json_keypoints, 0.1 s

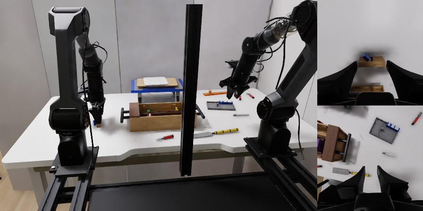R 231 -270 130, 32 9 -94, 27 -96 0, 31. L 294 276 34, 0 0 -100, 100 0 0, 78. Camera -617 126 475, 91 -10 -40, -11 -99 0
{"right": {"points": [192.2, -280.8, 243.2, 224.0, -245.6, 130.1, 237.5, -294.7, 130.1]}, "left": {"points": [293.8, 276.0, 153.9, 343.1, 276.3, 34.1, 245.6, 276.0, 33.6]}}

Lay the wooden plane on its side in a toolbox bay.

{"right": {"points": [192.0, -281.1, 243.0, 223.8, -245.4, 129.9, 237.6, -295.2, 129.9]}, "left": {"points": [295.6, 276.2, 173.3, 344.5, 276.3, 53.3, 246.7, 276.4, 53.3]}}
